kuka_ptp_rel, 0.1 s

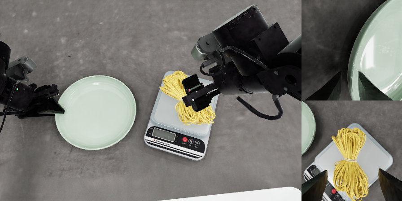R joints 36 75 62 -46 2 11, 277 -124 154, 40 26 -88, 40 -91 -9, 65. L joints 1 103 63 -49 32 5, 305 212 27, -4 -52 -85, -7 -85 52, 21. Camera 38 8 612, 43 -4 -90, -10 -100 0

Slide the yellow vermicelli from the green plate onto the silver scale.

R: GRIP(66.3)
L: PTP_REL {A1 1.11, A2 -0.86, A3 1.88, A4 -3.32, A5 0.05, A6 1.23}
L: GRIP(22.9)
